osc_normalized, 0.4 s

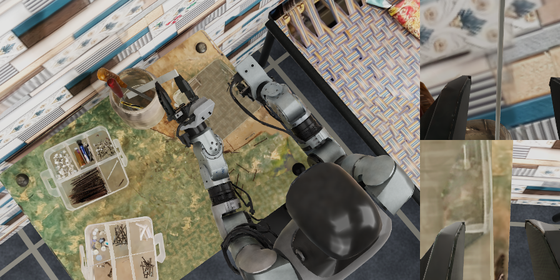R 389 -118 14, 66 6 -75, 10 -100 0, 31. L 443 63 207, 94 -6 34, 6 -94 -34, 42. Camera 129 188 1258, 14 -11 -98, -59 -81 1

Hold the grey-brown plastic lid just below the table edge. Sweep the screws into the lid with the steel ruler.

[0.004, 0.005, -0.016, 0.003, 0.005, 0.003, 1.00, -0.001, -0.005, 0.004, -0.004, -0.001, 0.001, 1.00]
